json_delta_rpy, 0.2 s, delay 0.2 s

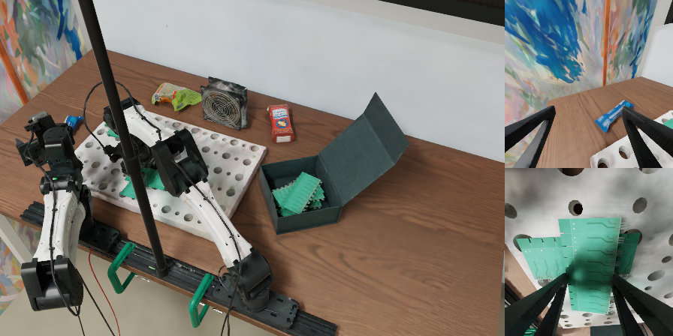R 218 184 60, 5 -8 -100, 100 -1 5, 59. L 121 445 207, 36 93 -6, 93 -36 -6, 91. Camera -445 -429 1050, 61 26 -75, 40 -92 1

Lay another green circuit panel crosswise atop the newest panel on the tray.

{"right": {"position": {"x": 0.0, "y": -0.4, "z": -0.7}, "rotation": {"roll": 0.0, "pitch": 0.3, "yaw": 0.3}, "grip": 0.53}}
